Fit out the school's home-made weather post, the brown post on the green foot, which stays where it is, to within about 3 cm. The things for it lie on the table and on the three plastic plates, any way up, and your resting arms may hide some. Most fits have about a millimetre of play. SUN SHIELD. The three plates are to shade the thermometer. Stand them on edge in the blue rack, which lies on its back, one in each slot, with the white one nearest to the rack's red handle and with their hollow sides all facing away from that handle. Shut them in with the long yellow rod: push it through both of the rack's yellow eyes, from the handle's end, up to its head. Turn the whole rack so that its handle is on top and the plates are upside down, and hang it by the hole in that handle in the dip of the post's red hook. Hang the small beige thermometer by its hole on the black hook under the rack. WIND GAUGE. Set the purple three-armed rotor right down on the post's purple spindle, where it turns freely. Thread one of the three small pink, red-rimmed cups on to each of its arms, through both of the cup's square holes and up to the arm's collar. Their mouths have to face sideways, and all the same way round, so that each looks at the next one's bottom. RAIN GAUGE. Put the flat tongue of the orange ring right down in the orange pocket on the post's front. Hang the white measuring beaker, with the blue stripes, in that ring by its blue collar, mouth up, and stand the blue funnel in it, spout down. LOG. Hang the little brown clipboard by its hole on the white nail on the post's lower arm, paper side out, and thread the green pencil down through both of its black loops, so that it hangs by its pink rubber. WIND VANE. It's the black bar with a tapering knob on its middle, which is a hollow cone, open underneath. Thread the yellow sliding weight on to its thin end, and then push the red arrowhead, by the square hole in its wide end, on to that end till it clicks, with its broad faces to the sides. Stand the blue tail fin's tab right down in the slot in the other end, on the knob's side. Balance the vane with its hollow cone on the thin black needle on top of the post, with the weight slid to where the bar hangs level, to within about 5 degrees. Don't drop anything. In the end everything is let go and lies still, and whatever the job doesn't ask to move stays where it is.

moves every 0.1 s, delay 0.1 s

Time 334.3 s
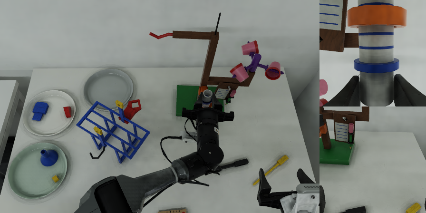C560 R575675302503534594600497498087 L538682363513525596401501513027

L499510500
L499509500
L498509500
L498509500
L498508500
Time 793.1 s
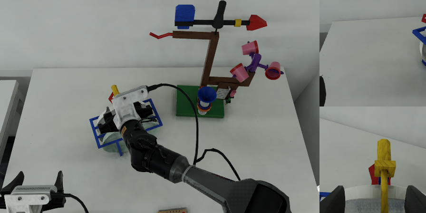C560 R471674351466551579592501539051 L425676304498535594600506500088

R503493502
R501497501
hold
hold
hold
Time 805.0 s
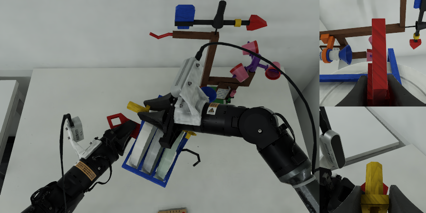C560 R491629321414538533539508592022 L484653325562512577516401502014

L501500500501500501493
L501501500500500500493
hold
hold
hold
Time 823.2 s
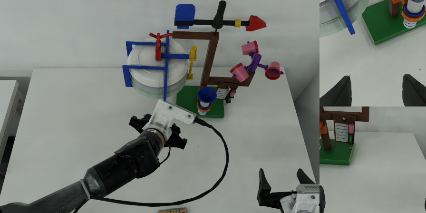C560 R575675302503534594600498498087 L504671333524572565588512454044

L516533465490521509500
L516535466490520508500
L517537468490519507500
L515531475491515504500
L516532474491516503500
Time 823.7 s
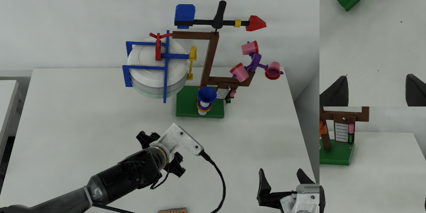C560 R575675302503534594600498498087 L505683320525584549570520431048

L518534471490518503500
L518538466489520504500
L518539463489521503500
L516528473492514500500
L516528473492514499500
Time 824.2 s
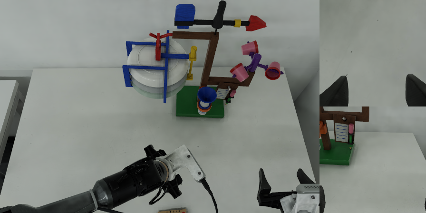C560 R575675302503534594600498498087 L506694309524591533547519414048

L515530471491515500500
L514527475491512499500
L514529471490512499500
L514530470490512499500
L513528472491511498500
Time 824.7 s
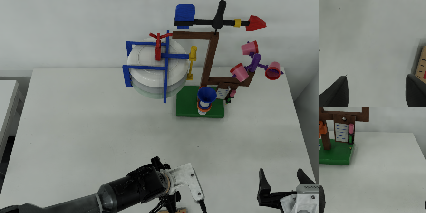C560 R575675302503534594600498498087 L507702300524595521528514405048

L512526474491509498500
L512523477491507497500
L512522479492505497500
L511520481492504497500
L510517484493502497500
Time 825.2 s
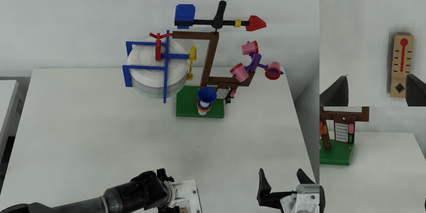C560 R575675302503534594600498498087 L508709292524596511511508401048

L509514485493501497500
L509513485494500497500
L508512485494500497500
L507513485494500497500
L507512485494500497500
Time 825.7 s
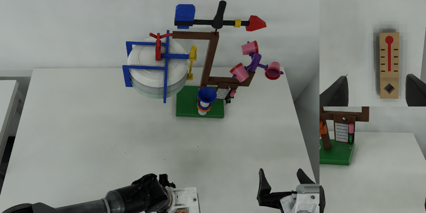C560 R575675302503534594600498498087 L508712289524597507504506400048

L508511488494499497500
L508509490494497497500
L508508492494496497500
L508508493495495497500
L508508493495495497500
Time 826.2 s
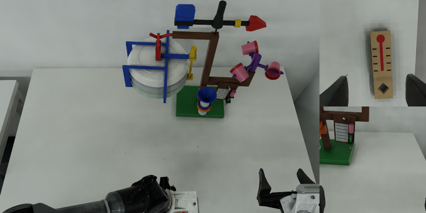C560 R575675302503534594600498498087 L508712287524597505500505400048

L508508493495495497500
L506507494495496497500
L504504496497497498500
L503502498498498499500
hold
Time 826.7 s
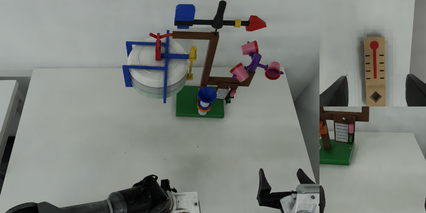C560 R575675302503534594600498498087 L509715285525597502503501400048

hold
hold
hold
L503507501
L505515502
L505513502
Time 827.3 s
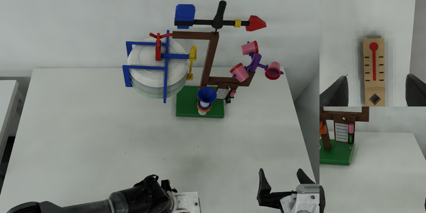C560 R575675302503534594600498498087 L510716285525597501504500400048

L504514500501500500494
L503514500501500500494
L503515499
L502511500
L501509499
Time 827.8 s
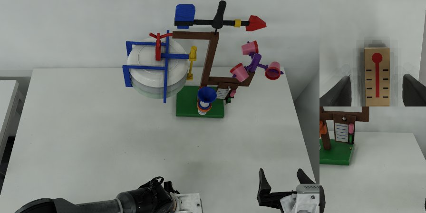C560 R575675302503534594600498498087 L512722286526597502505501400043

L501508499
L501509499
L502509499
L502509499
L501506499
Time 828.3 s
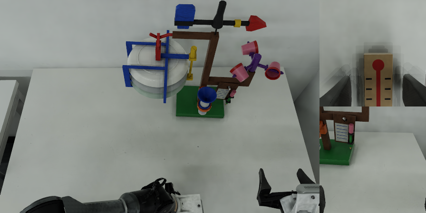C560 R575675302503534594600498498087 L513726286526597502506501400043

L500503499
hold
hold
hold
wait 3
L499499499500501500471
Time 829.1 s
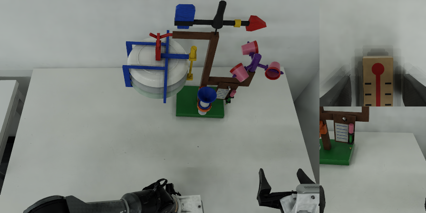C560 R575675302503534594600498498087 L513727286526597502505501400043

L499498499500501500471
L499499499500500500484
L499499499500500500491
L499499499500500500491
L499499499500500500491
hold
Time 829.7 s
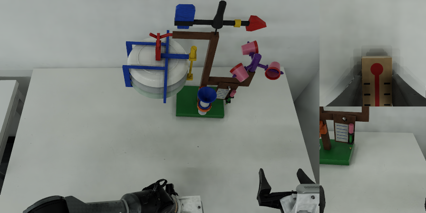C560 R575675302503534594600498498087 L513727285526597502504501400023

hold
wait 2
L501482502
L502466503501501499490
L500462512505503500490
L498466522508505500490
